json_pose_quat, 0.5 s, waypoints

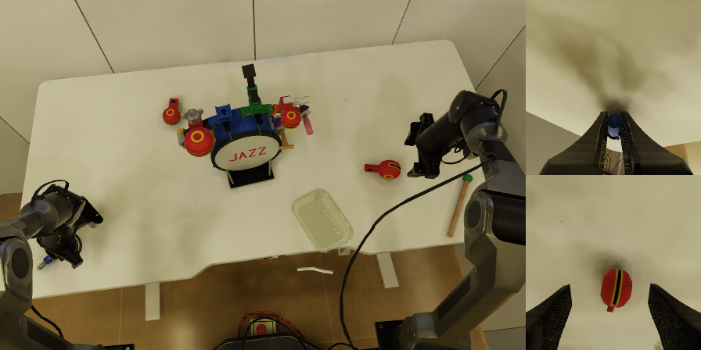R 381 -382 86, 10 13 -99, -99 14 -8, 73. L 239 436 17, -16 46 -87, -74 -64 -20, 12. Camera -7 -15 868, 43 -3 -90, -7 -100 -1
{"right": {"position": [0.381, -0.382, 0.086], "rotation": [0.082, -0.655, 0.751, 0.015], "gripper": 0.073}, "left": {"position": [0.239, 0.436, 0.017], "rotation": [0.186, -0.890, 0.382, 0.168], "gripper": 0.012}}

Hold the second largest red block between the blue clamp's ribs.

{"right": {"position": [0.381, -0.365, 0.084], "rotation": [0.099, -0.585, 0.803, 0.060], "gripper": 0.074}, "left": {"position": [0.236, 0.434, 0.015], "rotation": [0.180, -0.893, 0.378, 0.167], "gripper": 0.000}}
